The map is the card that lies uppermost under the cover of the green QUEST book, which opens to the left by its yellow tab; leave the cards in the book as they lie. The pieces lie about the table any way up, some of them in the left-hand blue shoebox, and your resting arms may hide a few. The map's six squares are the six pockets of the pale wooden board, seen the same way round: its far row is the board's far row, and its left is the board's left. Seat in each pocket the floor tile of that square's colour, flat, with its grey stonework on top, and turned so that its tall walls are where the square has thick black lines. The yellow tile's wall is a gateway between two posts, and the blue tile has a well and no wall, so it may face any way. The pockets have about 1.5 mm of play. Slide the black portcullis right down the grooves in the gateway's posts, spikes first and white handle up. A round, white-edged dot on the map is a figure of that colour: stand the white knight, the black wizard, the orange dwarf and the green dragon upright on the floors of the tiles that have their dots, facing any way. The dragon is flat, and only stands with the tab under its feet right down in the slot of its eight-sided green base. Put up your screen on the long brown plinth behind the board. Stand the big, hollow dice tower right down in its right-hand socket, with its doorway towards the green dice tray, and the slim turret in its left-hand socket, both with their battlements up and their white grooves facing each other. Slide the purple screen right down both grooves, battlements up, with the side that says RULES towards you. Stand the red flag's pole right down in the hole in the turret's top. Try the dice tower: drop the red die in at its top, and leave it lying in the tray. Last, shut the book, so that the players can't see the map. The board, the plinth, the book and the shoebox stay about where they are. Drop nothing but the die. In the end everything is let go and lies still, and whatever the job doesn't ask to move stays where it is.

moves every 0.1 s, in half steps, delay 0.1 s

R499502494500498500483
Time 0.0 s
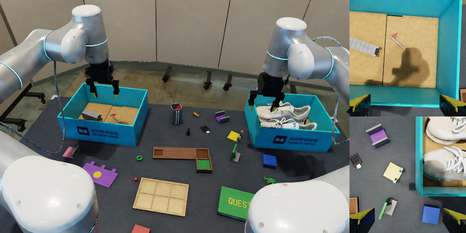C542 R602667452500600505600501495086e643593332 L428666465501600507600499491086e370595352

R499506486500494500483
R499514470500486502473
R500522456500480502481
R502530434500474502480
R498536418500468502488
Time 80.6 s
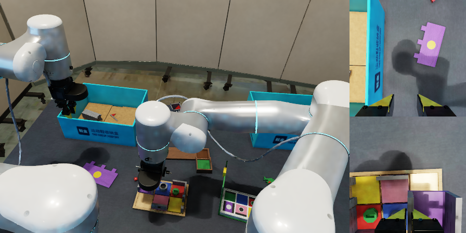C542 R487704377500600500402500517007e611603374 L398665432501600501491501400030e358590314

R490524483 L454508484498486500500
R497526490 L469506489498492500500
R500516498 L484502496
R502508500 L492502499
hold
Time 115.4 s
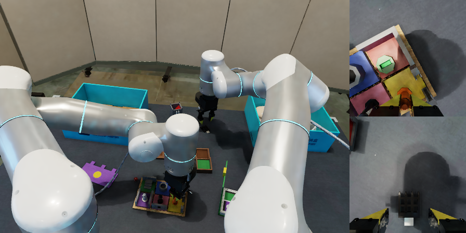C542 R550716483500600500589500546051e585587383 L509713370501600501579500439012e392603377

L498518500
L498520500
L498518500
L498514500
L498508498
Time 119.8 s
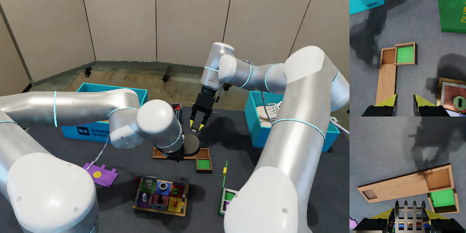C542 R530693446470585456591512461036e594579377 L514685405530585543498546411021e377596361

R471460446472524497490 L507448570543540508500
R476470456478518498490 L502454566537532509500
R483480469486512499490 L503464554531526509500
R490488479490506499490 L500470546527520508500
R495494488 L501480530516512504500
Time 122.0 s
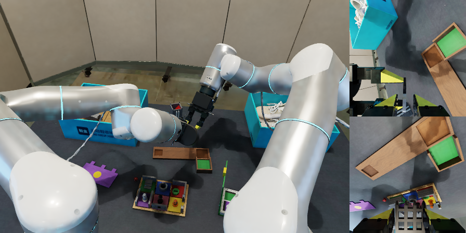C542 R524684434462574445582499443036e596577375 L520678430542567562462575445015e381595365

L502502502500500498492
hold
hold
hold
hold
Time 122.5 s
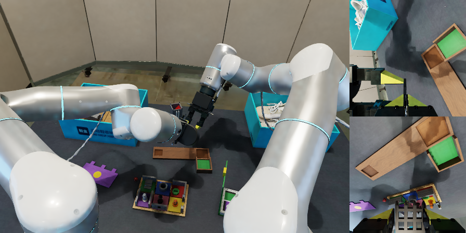C542 R524684434462574445582499443037e596577375 L521679431542566562462575445004e381595365

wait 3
R500498500500500500514
R500498500500500500510
R503494506500500500506
R509488511
R518480520502500500500
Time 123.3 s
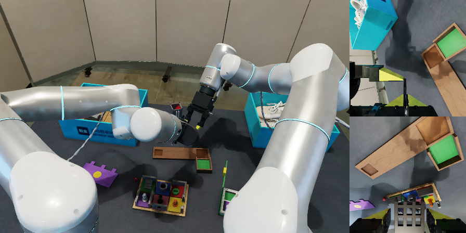C542 R524683434463574444583499444046e596577374 L521679431542567562462575445004e381595366

R525472526504498502500
R534482517510492503500
R541494508514488505500
R551510491519482508485
R558520480523474510485
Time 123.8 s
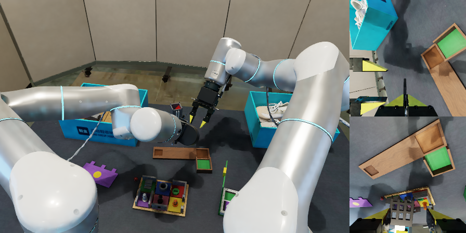C542 R531680437464577447587507451043e598575372 L521679431542566562463575445004e381595366

R577526465525466512491
R585528460529458513500
R594532457531454513500 L499502494498502504497
R596532455532452515500e583500426 L499504488499504508497
R598534451531452513500e583506422 L499506472497510514497
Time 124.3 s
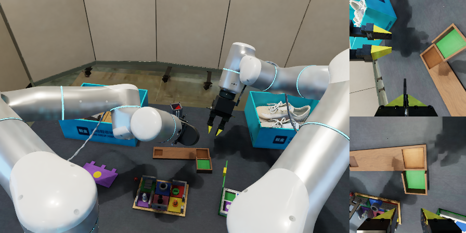C542 R551688430472586458596527492031e613571359 L521679430542568561461574445004e381594366

R596534453529452511500 L500510458496516520497
R596534451529448509500 L498514440493522529497
R594536453529448507500 L497516428491526535497
R596536451527448506500 L498516412488534539497
R596536449524446504500 L498518398486542543497
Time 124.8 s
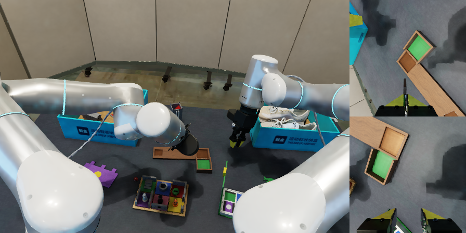C542 R576696421482595473583530547031e630573339 L519683417533581549434557451004e386585366

R596534451522446502500 L496518396484544542497
R596534451524446500500e553526401 L500516392482548540497
R596536453522446498500e549530399 L498518394479548536497
R594536451520446498500 L498522394477548534497
R588534458518450496500 L497526402477546528497
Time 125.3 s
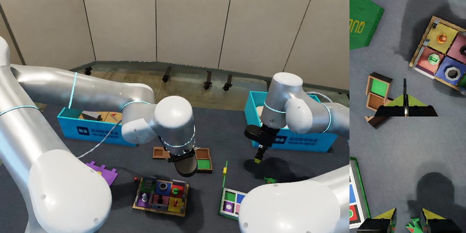C542 R601705411493599488545514588031e642577317 L518689390516596522404520479004e394574369

R582532456516454495500 L500528412478542524497
R567526464512462495500 L495530428482534520497
R555522469510472497500 L500528440483528514497
R538522480508482497500 L498526460487518509497
R527526483504488498500 L496530474491512507497
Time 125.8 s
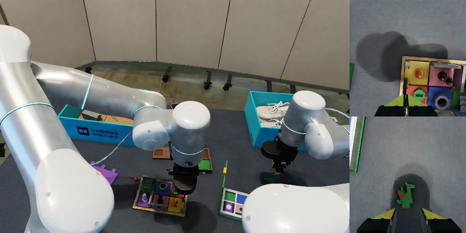C542 R618711404500600499509501600031e647582300 L517695371502600503401502510004e403574376

R511526491502494498500 L495528488496506504497
R506524495 L498524496
R506514497 L498514500
R504506500 L496506500
R504502502
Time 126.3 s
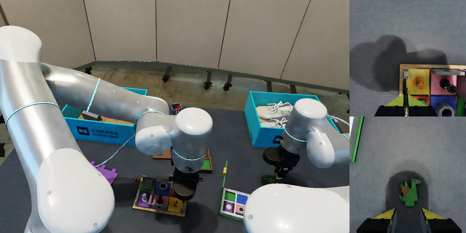C542 R620716402500600500505500600031e648585298 L517700369500600500401500514004e406576379

R504502500
R504502500
R504502500
R504502500
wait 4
L500508502
L500516504
L500520502
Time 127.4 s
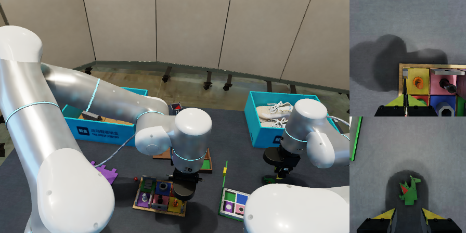C542 R621716402501600500506500600031e648585298 L517701369500600500401500514004e406576379

L500518500
L500512498
L500506498
hold
hold
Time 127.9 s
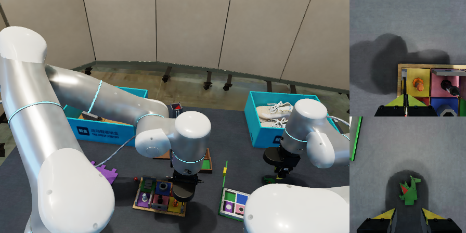C542 R621716402501600500506500600031e648585298 L517704369500600500401500514004e408577380

hold
hold
hold
hold
L502502500
L502504500
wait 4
L500506500
L500512500
L498516500
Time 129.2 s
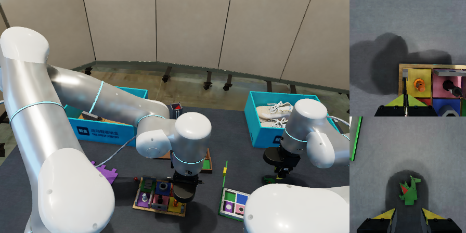C542 R621716402501600500506500600031e648585298 L517705369500600500401500514004e409577381

L498520500
L498522500
L498522500
L498518500
L500516500
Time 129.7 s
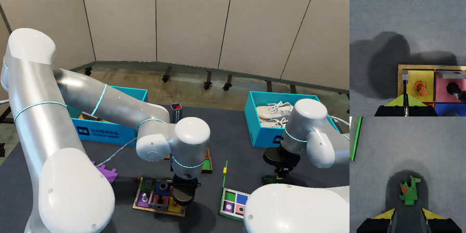C542 R621716402501600500506500600031e648585298 L517710369500600500401500514004e411578382

L500510500
L500504500
hold
hold
R500506500 L498502500500500500514
R500512500 L498502500500500500509
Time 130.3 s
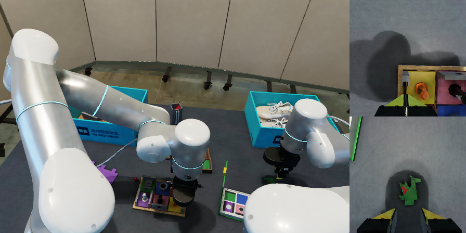C542 R621716402501600500506499600031e648585298 L517711369500600500401500514005e412579383

R500528500 L498500500500500500505
R500542500
R500544498
R500540498
R500528502
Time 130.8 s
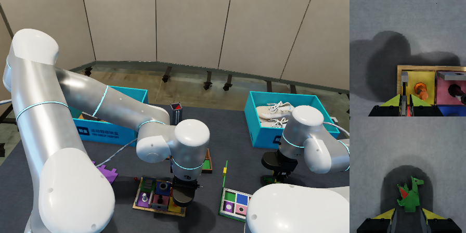C542 R621724402501600501506499600031e649590300 L517711369500600500401500514012e412579383

R500520500
R500508500498498500477
R500504500498498500477
R498500502500500500488
R498500502500500502494
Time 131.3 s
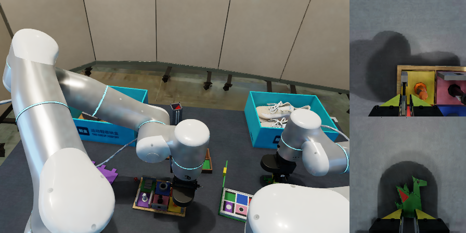C542 R621727402501600500505500600015e650592302 L517711369500600500401500514012e412579383

R498500500500500502494
R498500500500500500495
R498500500500500500504
R498500500500500500490
hold
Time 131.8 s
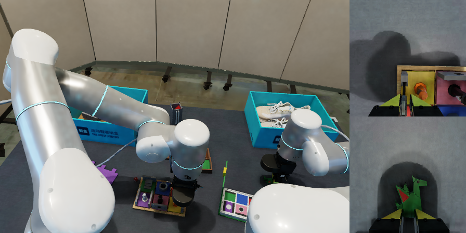C542 R621727402500600500505500600015e650593302 L517711369500600500401500514012e412579383

R500500500500500500504
R500490500 L500494500
R500482500 L500486500
R492468503500498502500 L500468502
R488458505 L501456506502498498500
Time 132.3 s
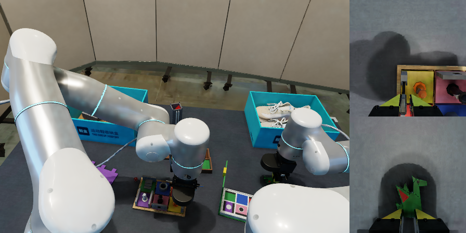C542 R621725402500600500505500600015e650591302 L516709369500600500401500514012e410578382

R467460513499494506500 L502454522505492491509
R450466519495488511500 L501460534507490485509
R424466527493482515500 L497462555508484479505
R407462535496480518500 L490462569510480475500
R389454540496478522500 L484456586509474469500
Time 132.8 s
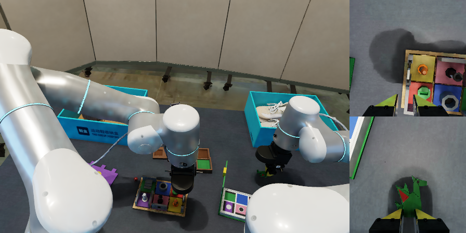C542 R609717405491600495495505600015e649589305 L518698378513599506401512506020e398577374

R379452541494474525500 L483452598509470465500
R374448546496474524500 L478450609508468461500
R374448548496474526500e497542558 L480448610508468459500
R376448548499474528500e497550558 L478452609504468457500
R376446552499476528500 L480452606502472458500
